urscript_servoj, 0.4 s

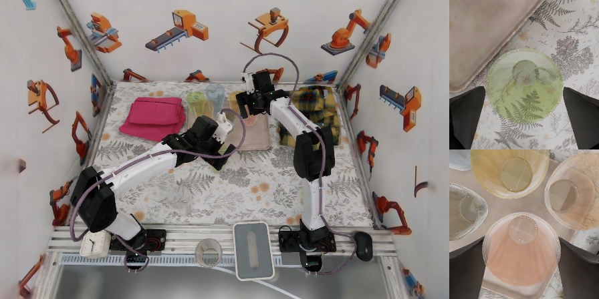R joints 20 124 106 -32 -4 -5, 515 -113 104, 58 28 -77, 43 -90 0, 77. L joints -45 89 68 -28 -2 1, 289 29 140, 48 -45 -75, -69 -72 -1, 95. Camera -137 -6 946, 48 0 -88, 1 -100 0
servoj([0.3483, 2.1605, 1.8426, -0.5509, -0.0643, -0.0823]) # right
rq_move(49) # right
servoj([-0.7835, 1.5496, 1.1902, -0.4902, -0.0312, 0.0248]) # left
rq_move(1) # left

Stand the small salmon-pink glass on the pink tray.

servoj([0.3483, 2.1630, 1.7943, -0.5236, -0.0596, -0.0750]) # right
rq_move(159) # right
servoj([-0.7790, 1.6254, 1.2338, -0.4962, -0.0248, 0.0252]) # left
rq_move(0) # left
